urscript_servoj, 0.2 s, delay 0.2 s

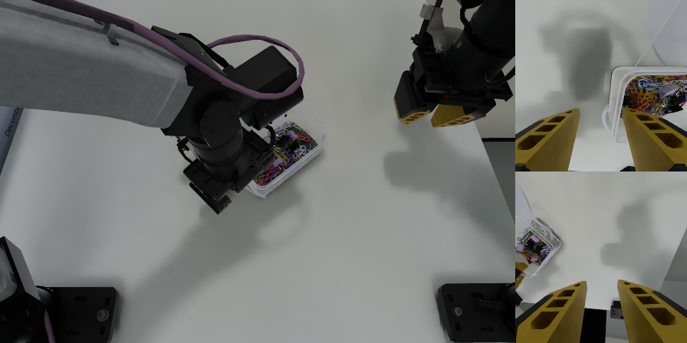R joints 21 86 64 -66 -7 21, 235 -197 121, -1 13 -99, -1 -99 -13, 38. L joints -55 98 54 -38 -2 -99, 181 54 34, 11 -11 -99, 68 -71 16, 55. Camera -60 30 513, 48 -1 -88, -1 -100 0
servoj([0.3658, 1.5042, 1.1173, -1.1485, -0.1278, 0.3732]) # right
rq_move(152) # right
servoj([-0.9636, 1.7024, 0.9487, -0.6591, -0.0274, -1.7265]) # left
rq_move(106) # left

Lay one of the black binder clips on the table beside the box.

servoj([0.4237, 1.6061, 1.1976, -1.1701, -0.1635, 0.5568]) # right
rq_move(88) # right
servoj([-0.9614, 1.7123, 0.9682, -0.6657, -0.0263, -1.7235]) # left
